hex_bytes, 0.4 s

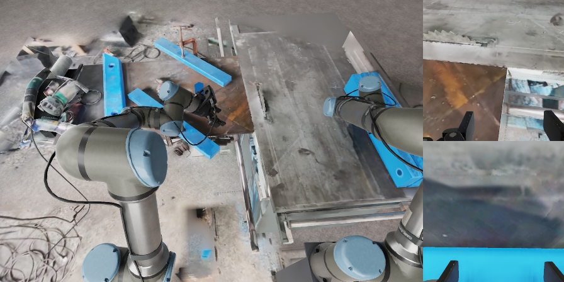R 739 944 715, 42 91 3, -7 1 100, 88. L 33 854 700, 68 72 17, 24 1 -97, 75. Camera 995, -1 83 56, 100 1 0

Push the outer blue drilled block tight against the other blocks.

7BE8036E580080080000A800800800800800800257
